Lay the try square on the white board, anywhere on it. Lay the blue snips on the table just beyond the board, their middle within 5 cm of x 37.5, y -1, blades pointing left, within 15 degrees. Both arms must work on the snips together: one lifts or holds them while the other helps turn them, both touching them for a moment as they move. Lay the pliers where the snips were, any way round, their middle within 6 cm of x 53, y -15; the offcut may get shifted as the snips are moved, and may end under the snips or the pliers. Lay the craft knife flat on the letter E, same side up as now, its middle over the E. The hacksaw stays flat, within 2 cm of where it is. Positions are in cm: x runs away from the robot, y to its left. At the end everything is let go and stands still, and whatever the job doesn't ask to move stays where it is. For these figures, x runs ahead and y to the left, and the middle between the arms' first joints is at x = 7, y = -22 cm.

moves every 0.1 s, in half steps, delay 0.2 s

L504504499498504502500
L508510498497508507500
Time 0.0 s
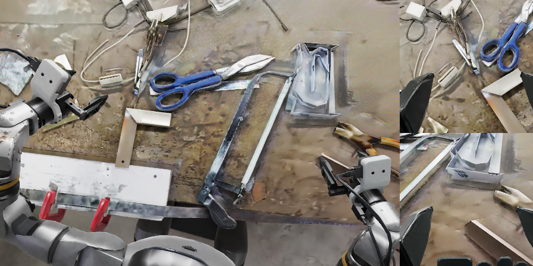C579 R572676267485561578599504516082e562666198 L442657300549561563580497440082e411645235

L513520495495518513500
L519528494494524518500
L523534495493530522500
L527540494491534523500
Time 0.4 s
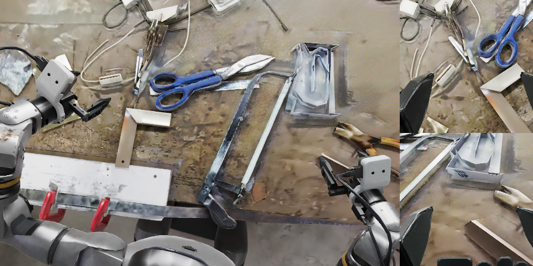C579 R572676267485561578599504516082e562666198 L443659299550564558576499435082e411643236

L525546492489534525500
L522556489485534526500
L520562487484532528500
L522562487484532530500
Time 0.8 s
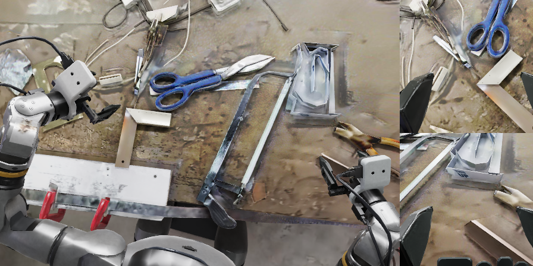C579 R572676267485561578599504516082e562666198 L449663298552572546561506421082e413639238

L520556487486532530500
L520552489488534529500
L521548491490534529500
L521546491490534527500
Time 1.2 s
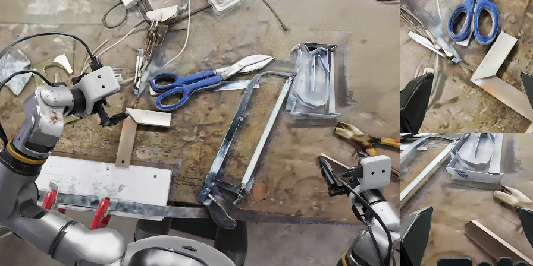C579 R572676267485561578599504516082e562666198 L454672296548583529543507410082e416641244

L521544491490534527491
L521542493490534527491
L521538495492534526484
L520534496493530524488
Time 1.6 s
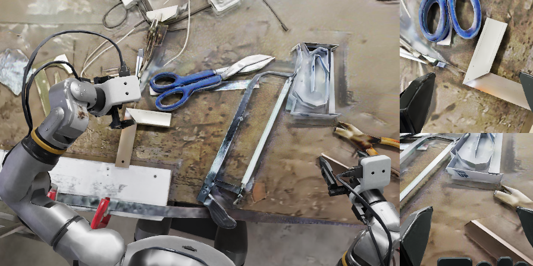C579 R572676267485561578599504516082e562666198 L458680294540591513521505402076e420644250

L514526497496522519494
L512520497497518515495e518488516
L512514499499516513495e515484513
L513514495496516509500
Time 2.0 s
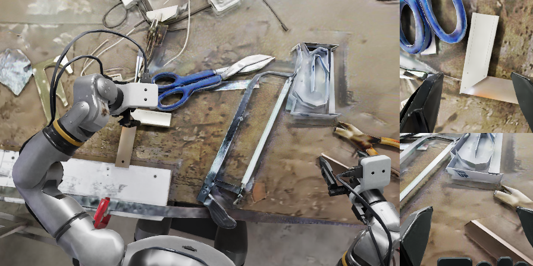C579 R572676267485561578599504516082e562666198 L461686293529596503503502400062e424645255

L513518495494514510500
L512510497497512507500
L511506502499510506500
L509504502499510506500
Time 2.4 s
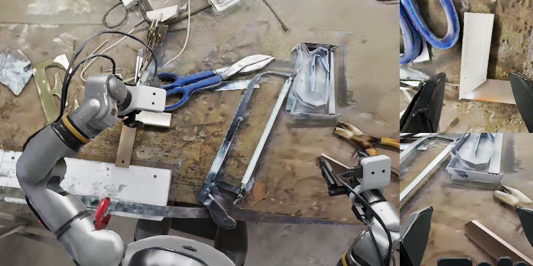C579 R572676267485561578599504516082e562666198 L463689292524597498495499400059e427644257

L511502504501508504500e512486508
L507498505503506503500e507484505
L504498499
L504498499
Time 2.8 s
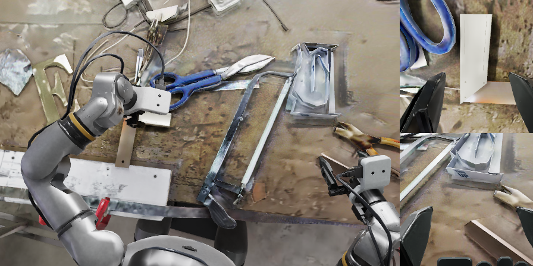C579 R572676267485561578599504516082e562666198 L464690292520598496490498401059e428643258

L507494503
L507494503
L507496503
L504496501
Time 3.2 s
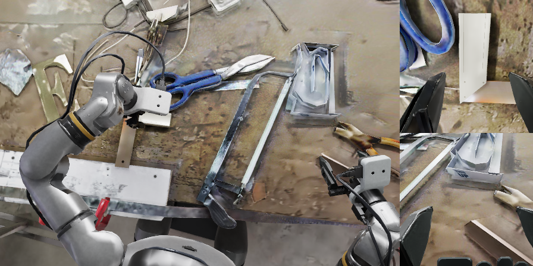C579 R572676267485561578599504516082e562666198 L464690292519598496489498401059e429642258

hold
hold
hold
hold
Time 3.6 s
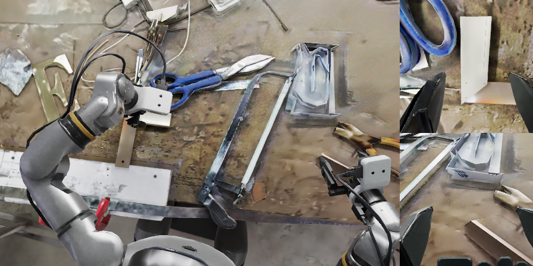C579 R572676267485561578599504516082e562666198 L464690292520598496489498401059e429642258

L496510501500500500493
L492520502500500500493
L488538501500500498494
L482550502
L486550503
L493542504
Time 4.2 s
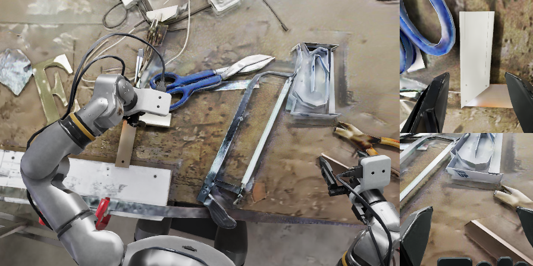C579 R572676267485561578599504516082e562666198 L463694292520598496489498401051e428644258

L498532502
L498524500
L498514500
L498508498
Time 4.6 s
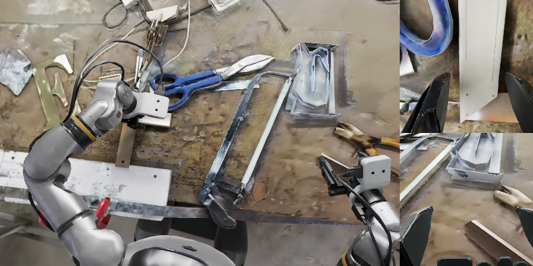C579 R572676267485561578599504516082e562666198 L462700293521598496489498401050e428647258

L498506498498500502460
L498504498498500502460
L498504498498500502463
L497504497500500500466
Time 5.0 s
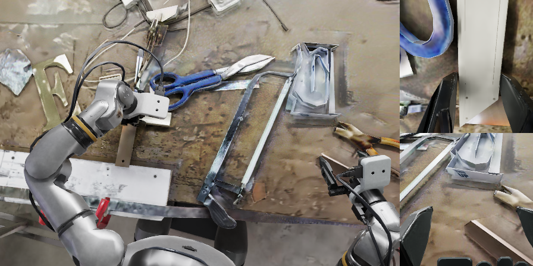C579 R572676267485561578599504516082e562666198 L462701293521598496489499401036e428647258

L498504498500500500466
L497504497498500500466
L494494499
L495482497
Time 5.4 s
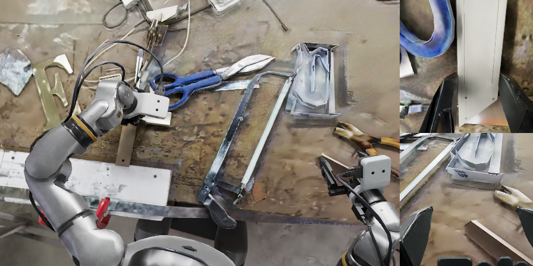C579 R572676267485561578599504516082e562666198 L462701293521598496489499401035e428647258

L494460501
L495438505
L499438506
L501450504e498466498
